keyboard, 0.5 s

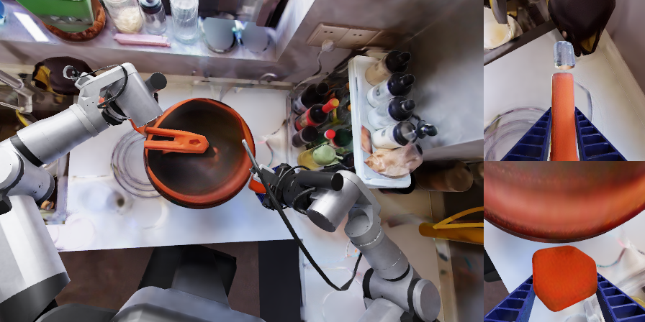R 200 745 37, -37 91 17, 45 1 89, 68. L -240 791 262, -42 88 21, 45 0 89, 31. Camera 910, 18 97 13, 98 -18 0

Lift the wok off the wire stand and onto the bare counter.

R> d13 f5 s5 e3 x40 L> d24 f4 w14 e2 x31
